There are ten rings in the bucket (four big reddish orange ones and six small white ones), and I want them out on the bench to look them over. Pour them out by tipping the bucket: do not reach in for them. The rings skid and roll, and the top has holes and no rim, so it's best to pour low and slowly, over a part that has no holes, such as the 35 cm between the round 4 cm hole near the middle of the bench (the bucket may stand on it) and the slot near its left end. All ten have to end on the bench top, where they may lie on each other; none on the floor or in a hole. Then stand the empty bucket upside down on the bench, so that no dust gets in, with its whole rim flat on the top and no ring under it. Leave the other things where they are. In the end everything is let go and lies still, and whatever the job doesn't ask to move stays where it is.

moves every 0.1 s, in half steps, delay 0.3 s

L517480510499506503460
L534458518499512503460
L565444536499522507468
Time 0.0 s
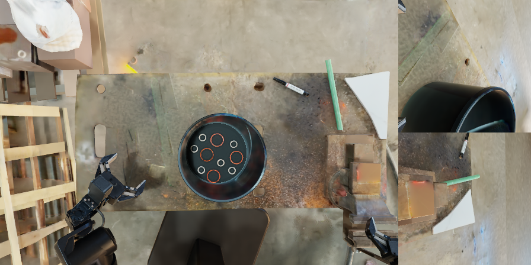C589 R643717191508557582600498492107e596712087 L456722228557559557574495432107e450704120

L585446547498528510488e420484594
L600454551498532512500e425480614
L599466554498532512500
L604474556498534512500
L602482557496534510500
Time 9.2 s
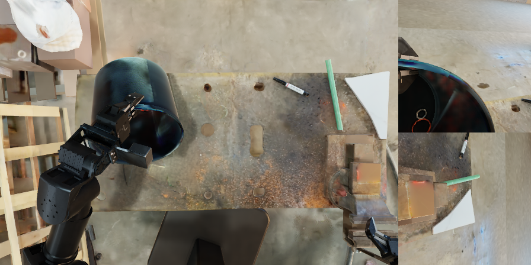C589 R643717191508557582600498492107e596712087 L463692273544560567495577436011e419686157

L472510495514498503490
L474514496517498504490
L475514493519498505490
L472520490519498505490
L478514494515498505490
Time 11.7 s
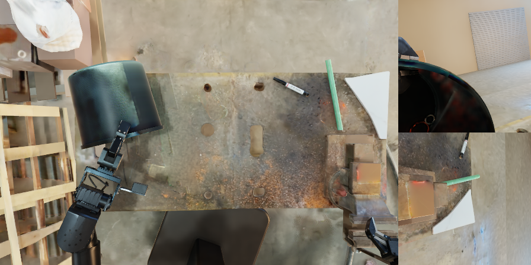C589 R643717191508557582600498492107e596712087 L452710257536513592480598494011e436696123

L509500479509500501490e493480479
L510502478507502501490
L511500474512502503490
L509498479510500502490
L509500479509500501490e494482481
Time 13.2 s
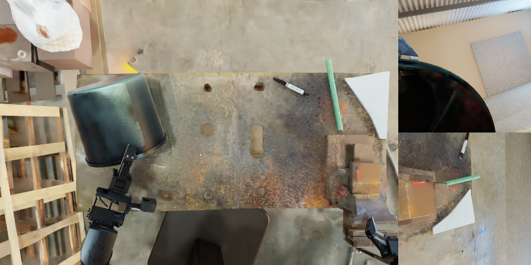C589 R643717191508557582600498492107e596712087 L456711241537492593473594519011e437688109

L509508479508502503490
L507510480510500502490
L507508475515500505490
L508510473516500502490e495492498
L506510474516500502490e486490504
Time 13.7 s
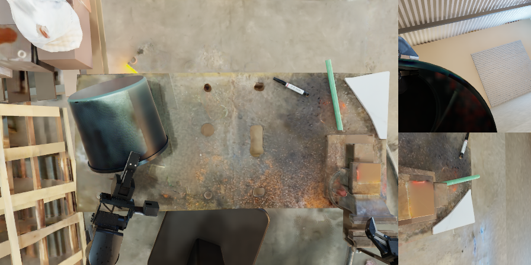C589 R643717191508557582600498492107e596712087 L458712236537484591471592528012e437686107

L512516471515502505490
L511516474515502505490
L507512480517500504490e499506507
L506510482517500504490e494506511
L510514483515502505490
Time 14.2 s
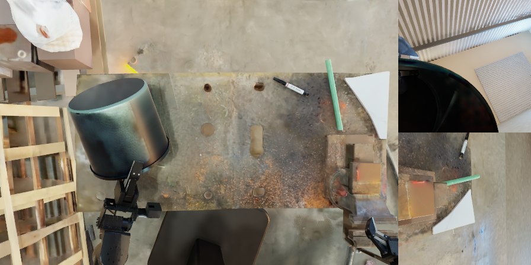C589 R643717191508557582600498492107e596712087 L459714230538473588468586540012e438686107

L509516485518502506490
L503514492517500504490
L503512497514500503490e493514525
L503510501515500505490e486512530
L506512504515504505490
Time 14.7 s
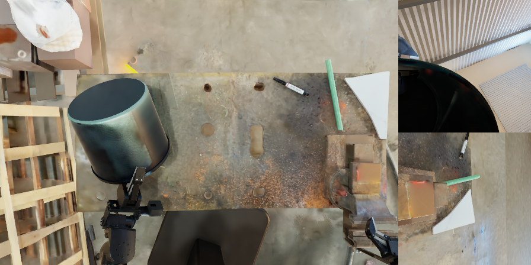C589 R643717191508557582600498492107e596712087 L460717226539462584465578552012e439690110

L502510510512502503490
L499506518510500504490
L501500513508502503490
L500496511e486500519
L500494511e484496518
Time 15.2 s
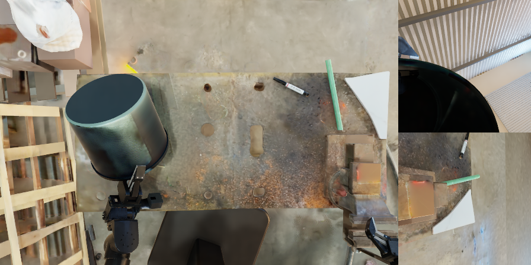C589 R643717191508557582600498492107e596712087 L459721228540454580462571560012e439694116

L500494511
L500496511
L500496511
L499496509
L499496507
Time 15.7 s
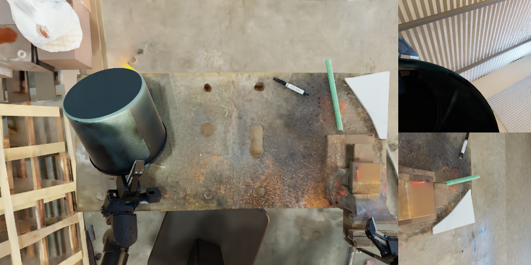C589 R643717191508557582600498492107e596712087 L459720231540453578462569561012e437695120

L498496505
L500494504
L500494506
L500494506
L500494506
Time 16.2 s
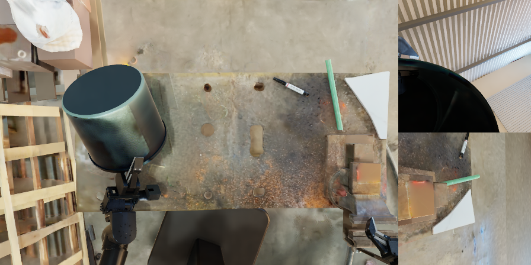C589 R643717191508557582600498492107e596712087 L458719233540453578462569561012e437696121

L498496505
L498496505
L498496505
L500494504
L500494506
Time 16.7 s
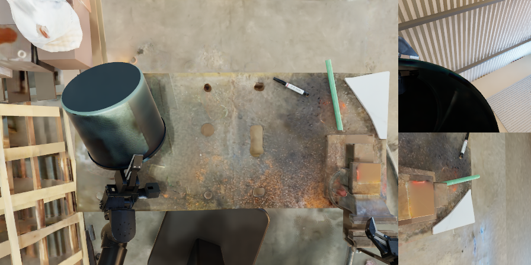C589 R643717191508557582600498492107e596712087 L458719235540453578462569561012e436696122

L500494506
L500494506
L499496503
hold
hold
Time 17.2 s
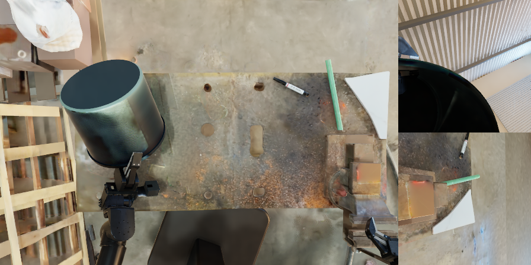C589 R643717191508557582600498492107e596712087 L458718237540453578462569561012e435696123

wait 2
L514476487496504500490
L529456477488508498490
L555440460479516496490
L571438448471520497490
Re511494491 L584444441468522496490
Re514494487 L586454442468520496490
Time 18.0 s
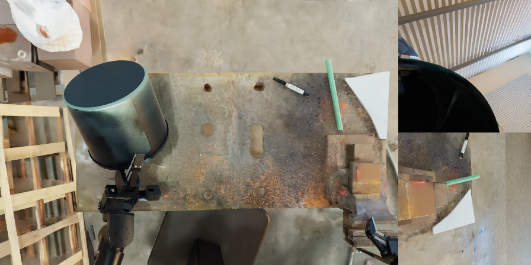C589 R643717191508557582600498492107e596712087 L461712235543457580465574558012e432690119

R505500496 L590466447468520496490
L589472449467522494490
L589484454467522494490
L589492458468520496490
L581512466470520495490
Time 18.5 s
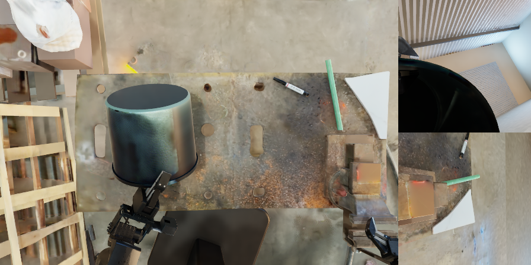C589 R643717191508557582600498492107e597711086 L483701222556480580477589539012e424671110

Re514494487 L576528470469520494490
Re514492487 L558536482474516494490
L544532490481514495490
L527530497484512498490
L517524499488508498490
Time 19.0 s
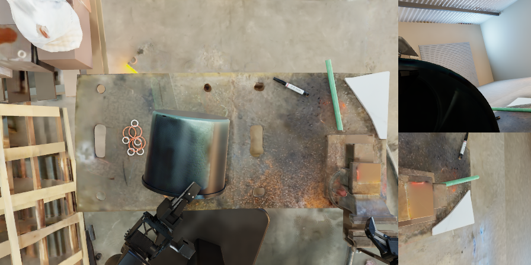C589 R642717191508557582600498492107e598711085 L502705214569500573485598514012e419665113

R477502523502494506500 L510516502490506498490
R459504541505488511500 L505514502490506498490
R436500564507480517500e520508533 L502512504494506500490
R420496577509476522500e523510545 L499516503494504500490
R418492578509476522500 L497518503491504499490
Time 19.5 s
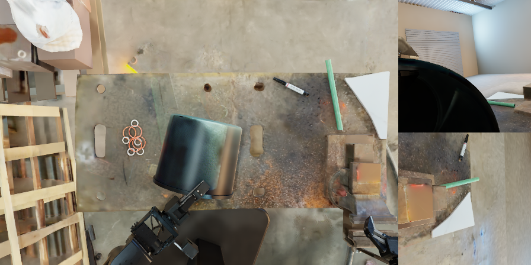C589 R640717193504557582600500494107e599711086 L508710214575506566488599503012e417668120

R415488577509476522500 L494520502489504500490
R407484574509474522500 L494518500493502503540
R404482571507474523500 L494518496495500504540
R402484565506474526500 L498514494496500502540
R401484564506472526500e513502555 L498510496496500502540
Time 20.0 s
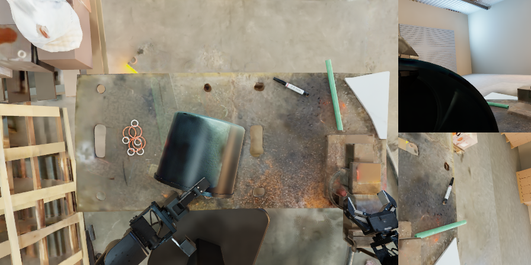C589 R619716211476549584597519516107e603714099 L508711216577508563490600500016e415667124

R399486558505472526500e515498552 L477506477490500502540
R404490551501474523500 L456504458484502503540
R401492544499472524500 L430504453474502505527
R397492539498472527500 L413508459464502508513
R400496531494474526500 L414512476461502510500
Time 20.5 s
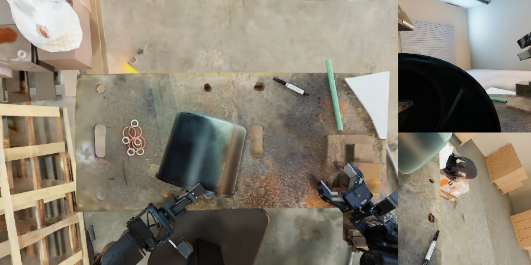C589 R594714226447537576583539539107e603715113 L505712213577512562489599495087e414663123

R400496525492472527500e509490548 L419520493460502513500
R403500517489472526500e515488546 L428526509462502512500
R414510512484476520500 L433528517463502509500
R412506502481476521500 L442532522463502509500
R414502497477476523500 L446536527463504509500
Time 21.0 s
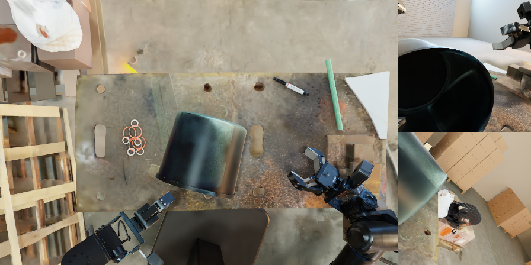C589 R567713234422523558559560555107e601714127 L486714208577534553484592464107e410643123

R426506490473480518500e496486543 L455538532462504507500
R435504484471482514500e499486539 L456542536462502507500
R455518480467486510500 L464544537462502507500
R460518478464490508500 L466548538461504510500
R468520481464494507500 L476552541463504509500
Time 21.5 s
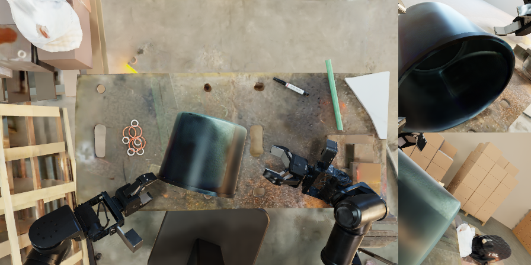C589 R546715232409518536535579549107e599711138 L473722215576555536479572435107e406638140

R476528484464496502500 L479554543462502507500
R480534489465500500500 L483558542462502507500
R480536493467502499500 L486562545462504507500
R480534500471502497500 L496566541462504507500
R483530505474504496500 L500572541462502507500
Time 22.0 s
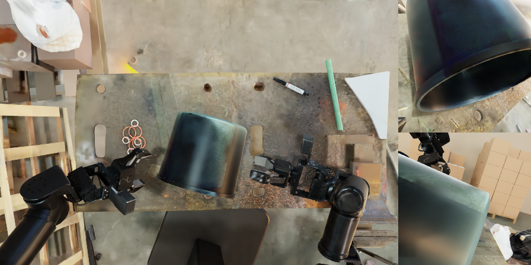C589 R536721227405523523528593523107e597708145 L467734226572568512474544414107e406642163

R485526511479504496500 L507570536466502508500
R485526511481504495500 L511568532471504508500
R492520512482506494500 L515558524474502506500
R497520512485506495500 L515554520476502506500
R505518511486504497500 L516548513481502506500
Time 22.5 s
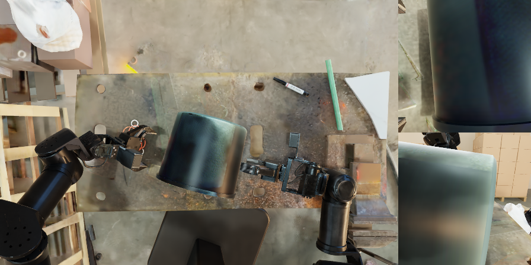C589 R532730228407531520532595500107e598706149 L468749238569571488470513405107e416653188

R513516510485504495500e526488511 L517546510484502504500
R510508509492504497500e526492504 L508528503490502502500
R509512501 L498514496
R504504498 L494504496
R504500500 L494502496
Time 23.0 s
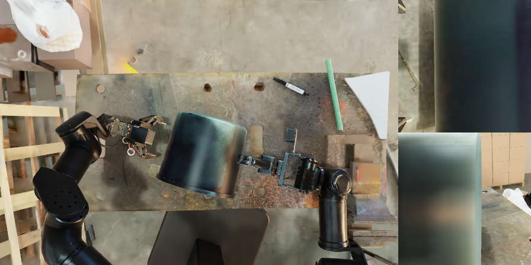C589 R531733231409536520534593486107e599704151 L474760243567570475469496405107e428663202

R504500500 L494502496
L494502496
L497502497
hold
hold
